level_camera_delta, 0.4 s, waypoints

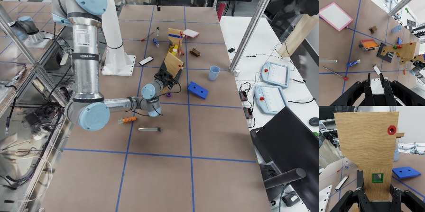R 66 827 825, 42 44 79, 77 29 -57, 71. L -3 663 1467, 6 89 -45, 12 -46 -88, 33. Camera 1008, 0 82 58, 100 0 0

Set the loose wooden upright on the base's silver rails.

R497513588507468459459 L500500500500500500499
